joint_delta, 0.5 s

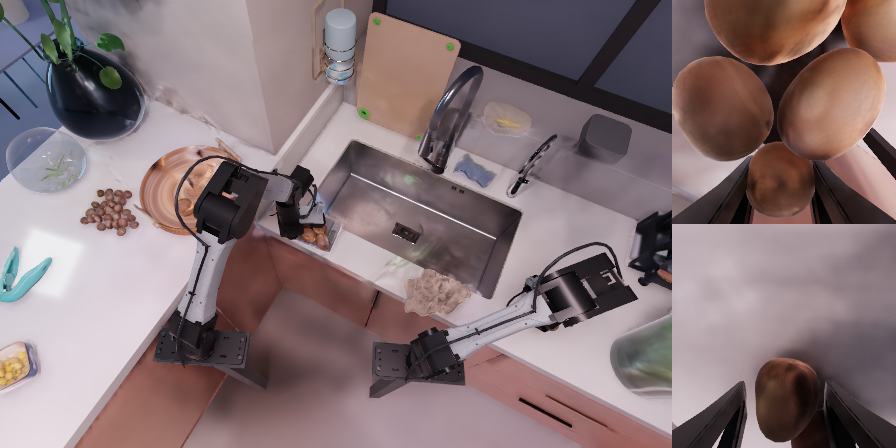R joints -67 143 88 -40 -4 -101, 167 -614 25, 2 10 -99, 55 -83 -7, 54. L joints -23 136 80 -34 0 53, 369 95 43, 1 0 -100, -97 -25 -1, 37. Camera -141 -50 1094, 46 1 -89, 7 -100 2

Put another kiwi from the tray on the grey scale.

R500501499502500500501 L500500505501500498499
